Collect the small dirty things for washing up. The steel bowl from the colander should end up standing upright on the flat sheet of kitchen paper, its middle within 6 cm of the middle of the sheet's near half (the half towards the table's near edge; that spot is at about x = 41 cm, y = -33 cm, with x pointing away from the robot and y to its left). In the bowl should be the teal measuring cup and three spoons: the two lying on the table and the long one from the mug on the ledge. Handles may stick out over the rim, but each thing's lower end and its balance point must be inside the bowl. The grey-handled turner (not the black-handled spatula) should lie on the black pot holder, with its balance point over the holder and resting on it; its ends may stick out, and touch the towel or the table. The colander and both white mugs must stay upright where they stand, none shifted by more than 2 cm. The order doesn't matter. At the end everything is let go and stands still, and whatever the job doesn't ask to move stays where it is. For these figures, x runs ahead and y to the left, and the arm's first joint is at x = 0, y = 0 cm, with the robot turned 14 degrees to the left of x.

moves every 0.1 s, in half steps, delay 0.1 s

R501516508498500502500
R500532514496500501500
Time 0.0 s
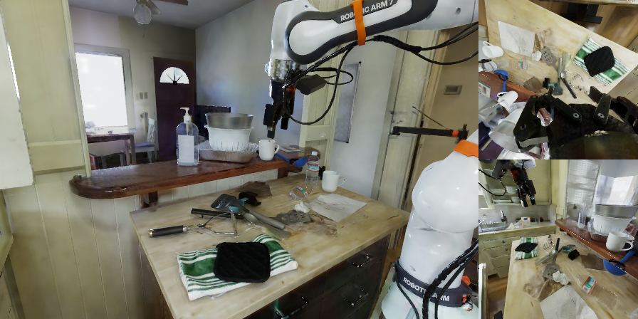C516 R530536436500598522444518419084e626472350

R501572533487502504490
R501606547483502508490
R501640563477502509482
R502660571472502510491
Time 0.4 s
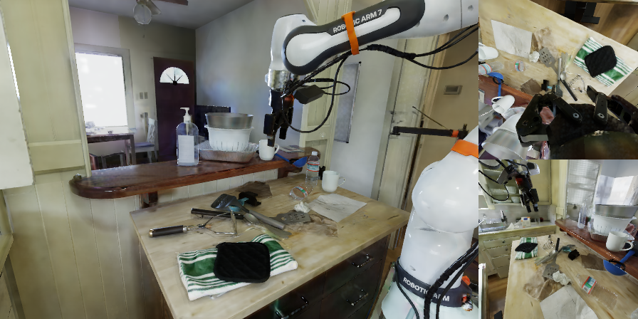C516 R531548441499599515442512419072e622470355

R501668575472502510483
R501670577472502510492
R499668579472502510484
R497668578472502510491
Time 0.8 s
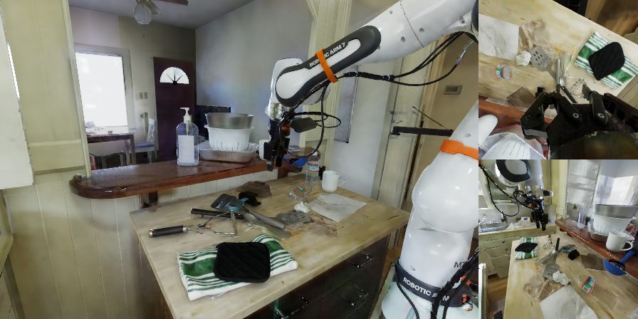C516 R532574452494600501441497419054e612469367

R497656576474502510485
R495642576477502509493
R493606566483502508492
R490578553487500506500
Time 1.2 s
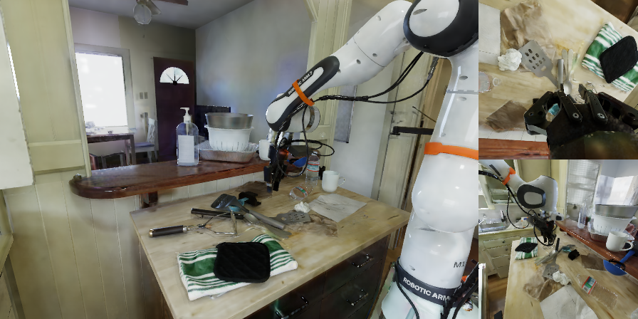C516 R533596460490599488440484422039e599471382

R489540537493500505500
R488514525
R490498515
R493492509
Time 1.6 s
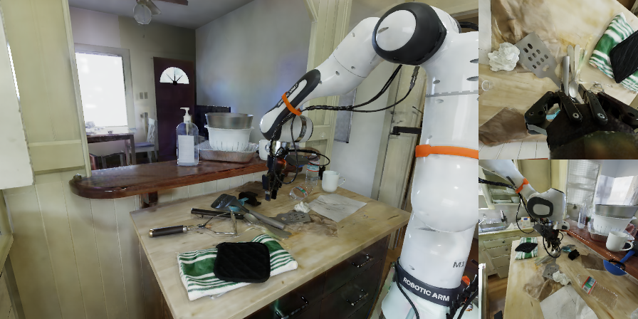C516 R532602464490598485439482423037e592473389

R495494505
R497494506
R499496504
R499498504
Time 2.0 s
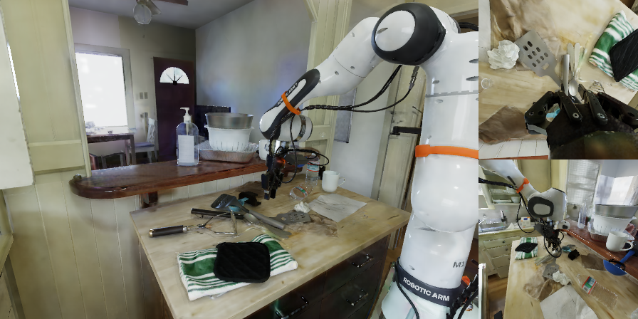C516 R531602465488598485440481422037e592473389

R502498502
hold
hold
hold
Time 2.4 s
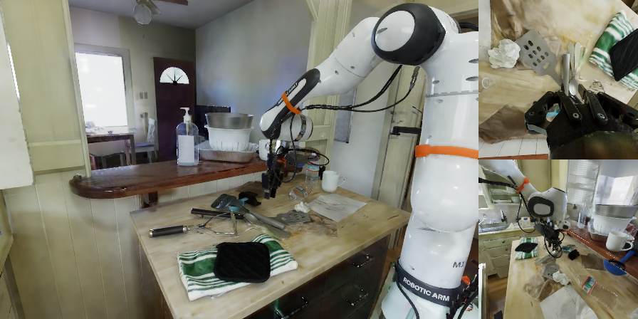C516 R532602465488598485440480422037e592474389

hold
R499514496
R497526493
R495558489502498498500
R494584487
R492596483
R492596483
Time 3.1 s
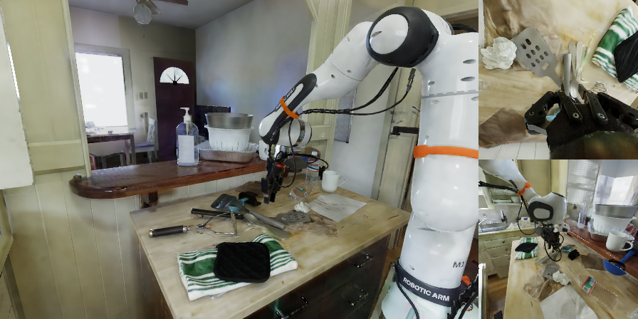C516 R531611464488598485440481422037e588476392

R492580487
R493564489
R493548491
R495536491
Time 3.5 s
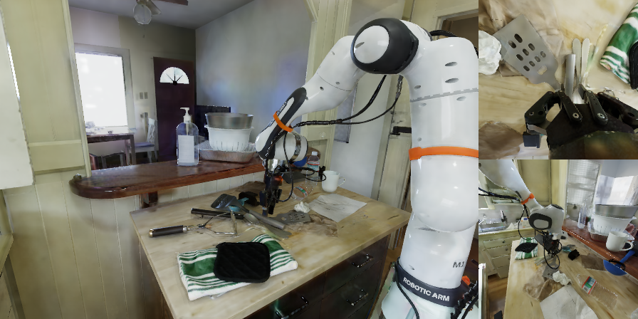C516 R530620463489598485440481422037e584478396

R495526493
R497520493
R497514495
R499510496
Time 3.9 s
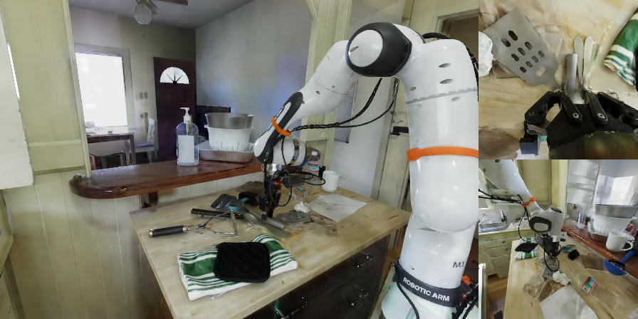C516 R530623462489598485440481422037e582479397

R499508496502500500463
R499506496502500500463
R499506496502500500466
R501506494500500500476
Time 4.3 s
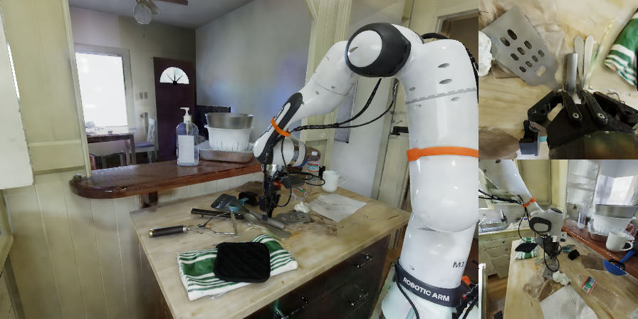C516 R529623462489598485440481422022e582480397

R501506494500500498478
R501506494500500498478
R501506494500500498478
R501506494
R501506494
R501506494
R501506494
R503496496
R505484497
R504466499
R504448499
R511412493
R518380486
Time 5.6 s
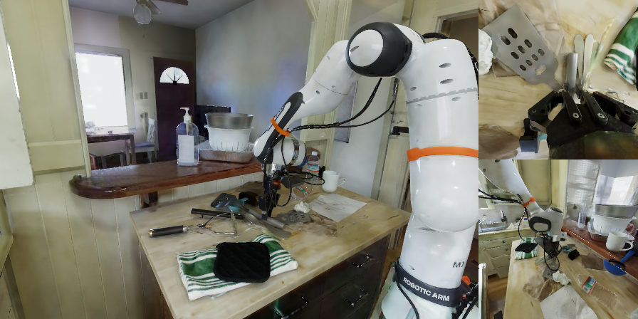C516 R529621463488598486441482421022e584478395

R538372471
R557376456
R561404452
R557428454
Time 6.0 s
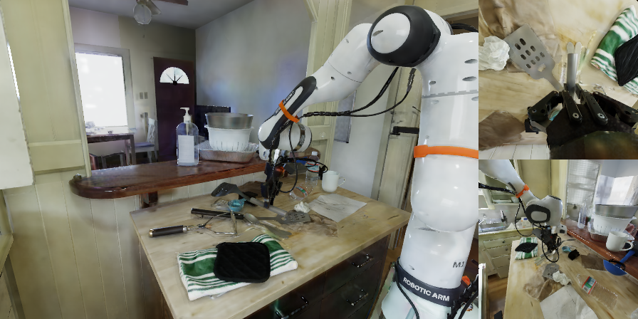C516 R532606460488598486442481421022e592473388

R543454466
R533470479
R526480488
R521482495499504496490
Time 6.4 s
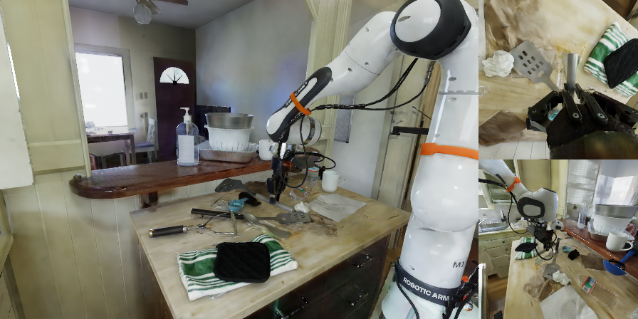C516 R535602456487598486442481421022e598471383

R519482497
R514482498
R510484497
R505490497
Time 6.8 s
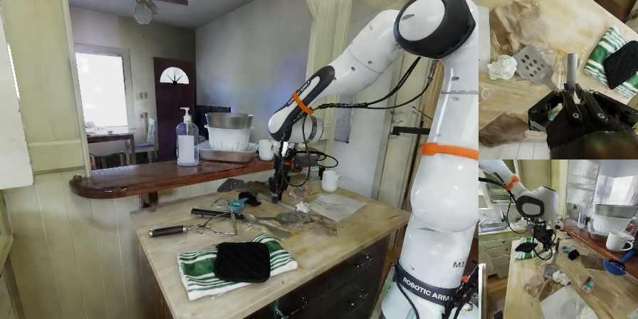C516 R537600456489598486440482422022e599471382

R500496498
hold
R498504500
R498504500
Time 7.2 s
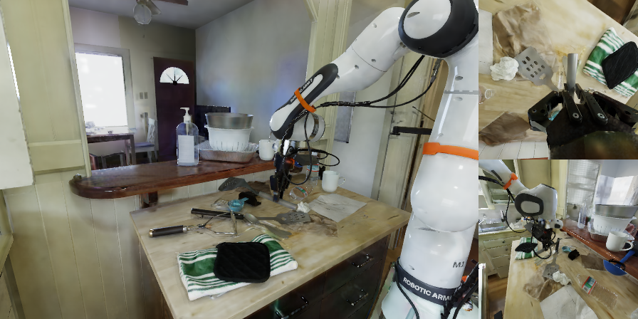C516 R538600455489598485440482422022e600470381

R498504502
R496504501
R496504501
R495504503
R497504504
R497502504
R497504504
R495504493500492500490
R492504483500484500490
R486502456500464500490
R484502431500448500490
R481502404500430502490
R480498388500420502490
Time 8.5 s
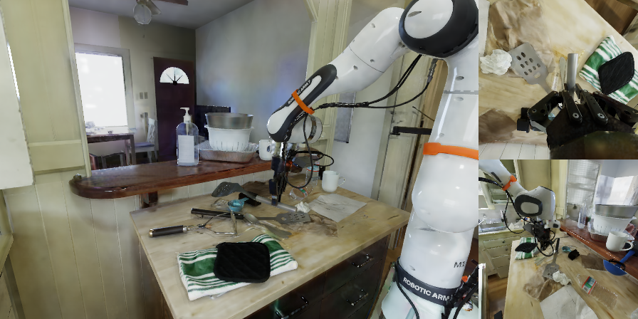C516 R534602448493598483457482411022e600470380

R481494378499416504490
R483490376499414504490
R485490377499412504490
R487490379501412504490
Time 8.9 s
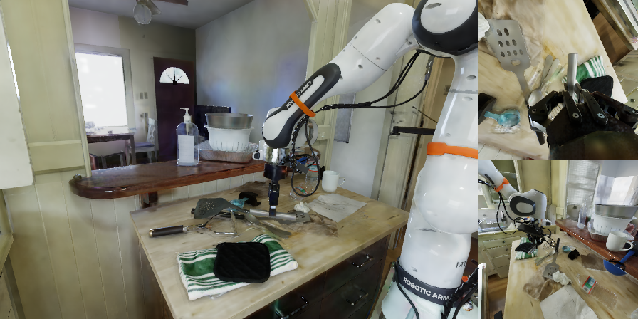C516 R529603430500598481498481402022e601469376

R491500392501412504490
R494508402499414504490
R497530423499436504490
R498550441499456504490
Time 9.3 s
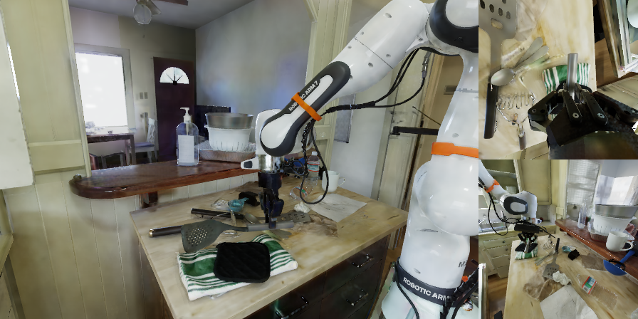C516 R526606413507598482540481410022e601469373

R501560466501474504490
R500564484499486504490
R499556494500492502490
R494546499
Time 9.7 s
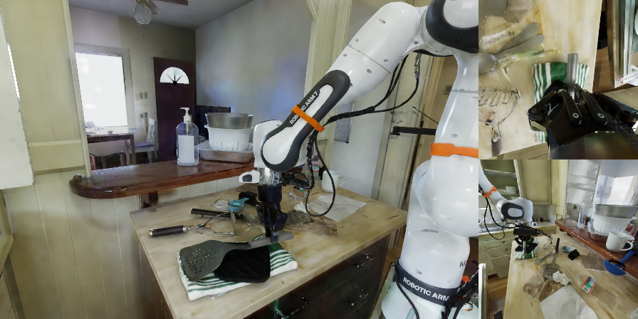C516 R527613410509598484546481413022e598470374

R492532499
R490524499
R490514499
R490508499
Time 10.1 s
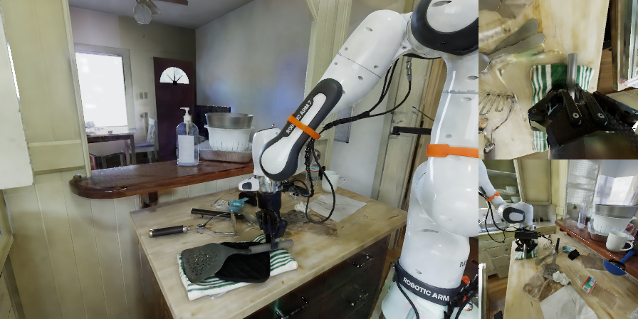C516 R528617410509598484547481413022e594470376

R490504499497498506525
R490502499497500506525
R492502497497500504525
R496502497500500502516
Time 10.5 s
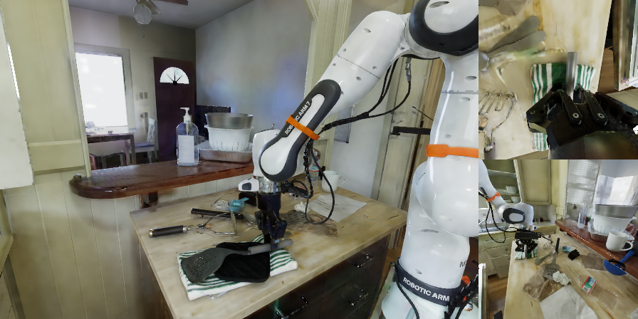C516 R526618410508598483547482414039e594470376

R500502500500498502507
hold
R504500503
R504500503
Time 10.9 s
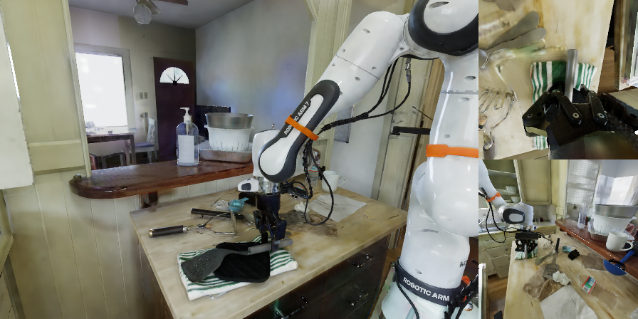C516 R526618410507598483548482414046e593471376

hold
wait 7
R500482500
R500464500
R499420504
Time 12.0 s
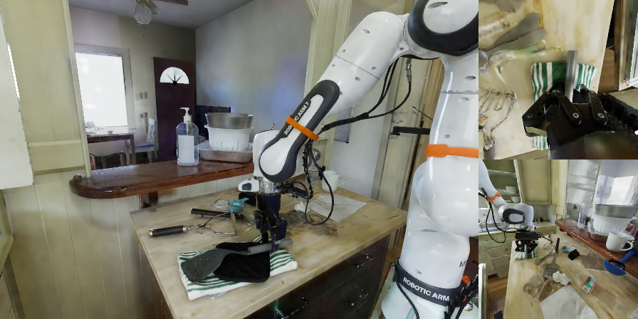C516 R526617410507598483548482414046e595470375

R501382508
R498352540506502501500
R497338574512502502500
R496350611518502505500
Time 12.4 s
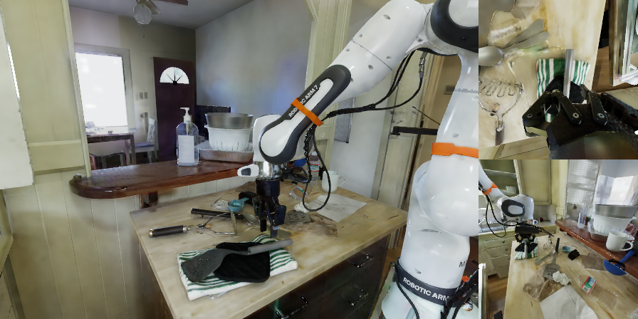C516 R524601414504599484549484414046e603469371

R495368635520504505500
R493386648520502503500
R490398654520500503500
R486404658518500501500
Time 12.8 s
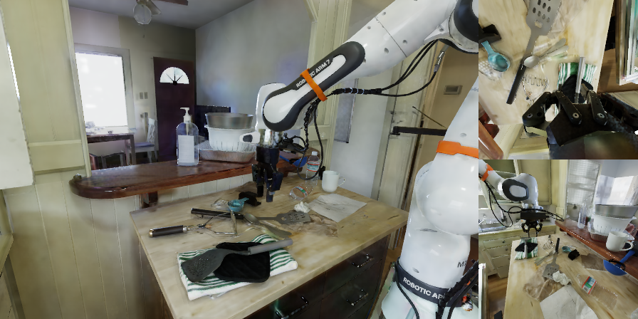C516 R521582434497600495548497412046e609468369

R483406659518500501500
R481408661518500501500
R480410665518498501500
R480412665518498501500
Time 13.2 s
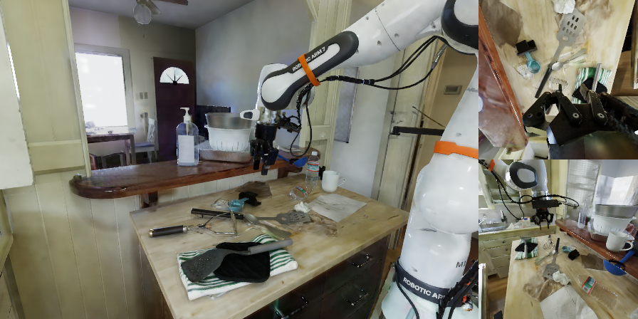C516 R518567457491599506547510412046e607469372

R480412667518500499500
R478412667518500499500
R478412667518500499500
R478412667518500499500
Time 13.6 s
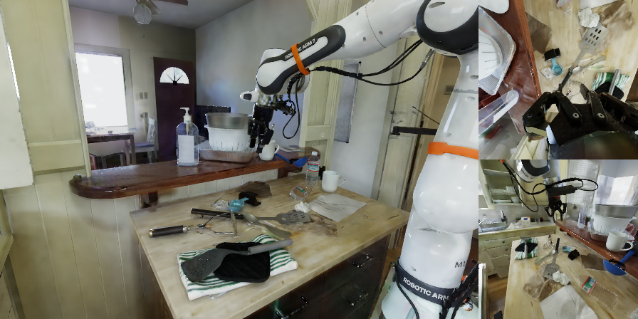C516 R515553480485597517547522414046e601470378

R476412668518500499500
R474412668518500501500
R472414668516500500500
R470414665516500502500
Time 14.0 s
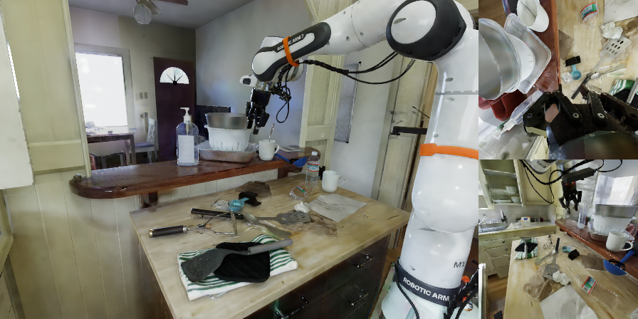C516 R512536506481594529545535418046e593473388

R466414665516500504500
R466422655514500504500
R467430645512500502500
R469448615510500499500
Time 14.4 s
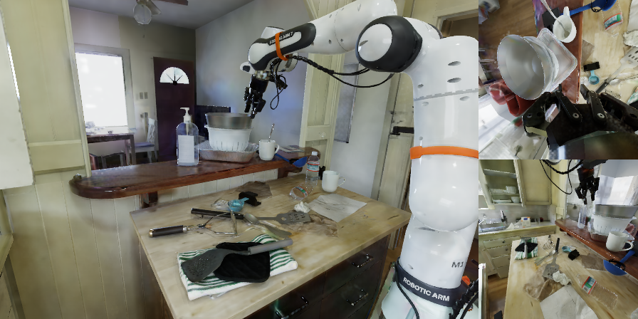C516 R510523527477590538543544421046e586479399

R473464589506500499500
R476484553
R482496530
R488502514
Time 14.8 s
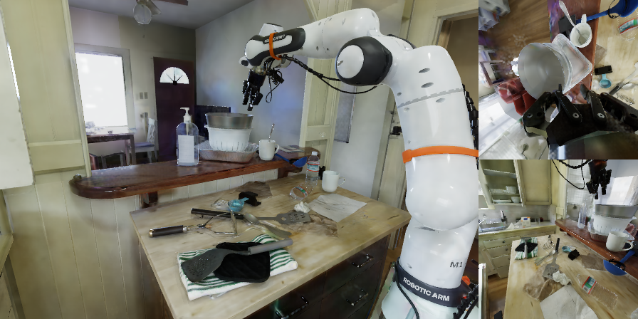C516 R508519535476588540542547423046e582484405

R491504505
R494504501
R495502503
R497502504
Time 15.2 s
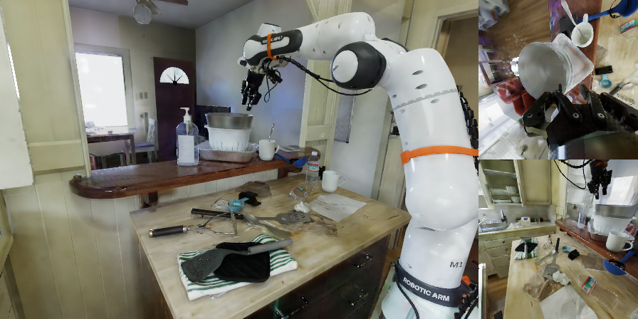C516 R507520536477589539543545422046e580486407

hold
hold
hold
R499498496
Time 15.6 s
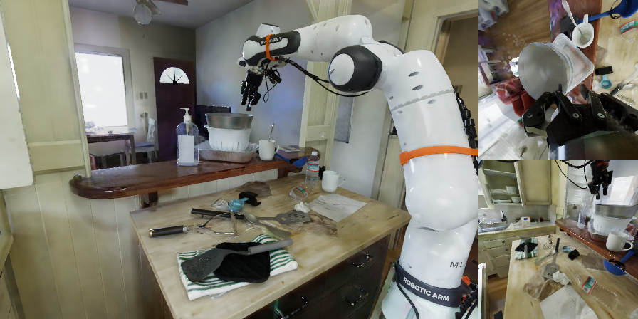C516 R507520537478589539543545422046e580487408

R499498496
R501500496
hold
hold
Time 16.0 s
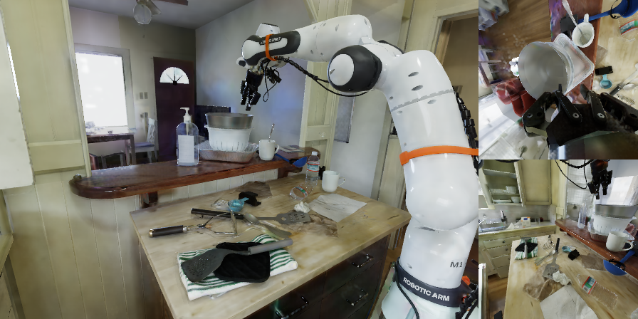C516 R506520536478589539544545422046e579487408

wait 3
R496516501496500497500
R491530507494500497500
R481552518491500495500
R473570531489500492500
R473570536489500494500
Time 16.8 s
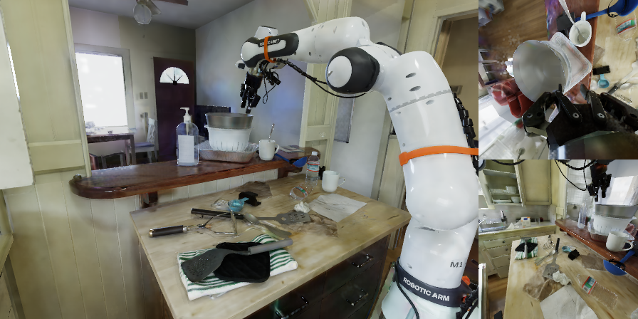C516 R505527536481592534545539420046e577491412

R476564543493500495500
R482548540
R487534533496500499500
R490520525
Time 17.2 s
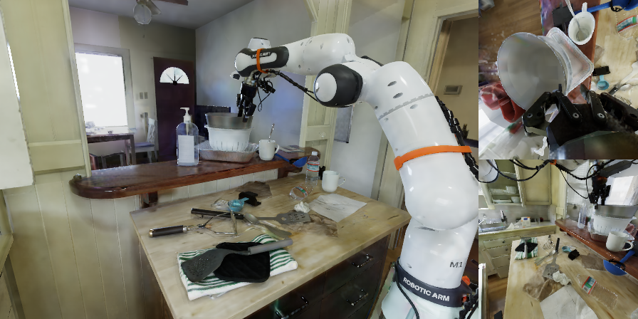C516 R503536539483594531547535419046e574497416

R493510519
R495504518
R496500514
R496500512500500502460
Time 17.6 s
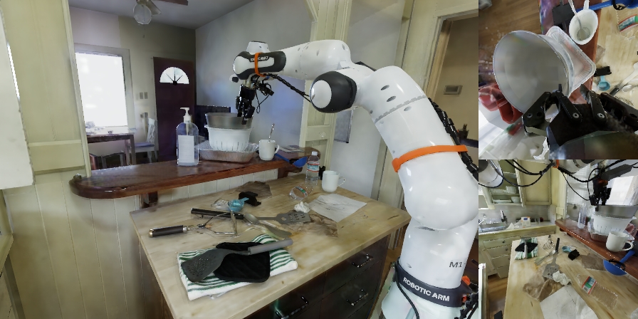C516 R502537541484594530547535418046e573500419

R499500510500500502460
R499500510500500502460
R501502510500500502467
R501502508500500500477
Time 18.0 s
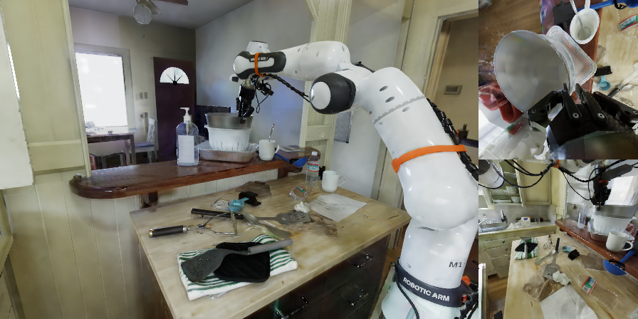C516 R502537541483594530546535418014e573501420

R499500504500500500486
R498500502500500500493
R498500502502500500493
R498500502502500500493
